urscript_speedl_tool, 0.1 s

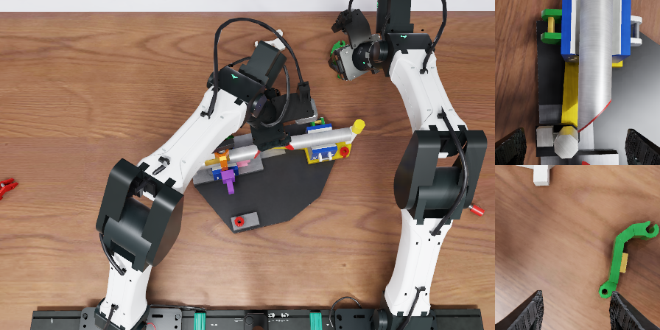R 213 811 529, -35 82 46, 86 8 50, 44. L 72 793 350, 44 89 9, 18 1 -98, 65. Camera 908, 0 95 32, 100 0 0

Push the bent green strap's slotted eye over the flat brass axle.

speedl(in_tool([0.003, 0.038, 0.045, -0.14, -0.02, 0.12]), a=5) # right
rq_move(137) # right
speedl(in_tool([0.014, 0.000, 0.009, -0.01, 0.05, 0.03]), a=5) # left
rq_move(78) # left
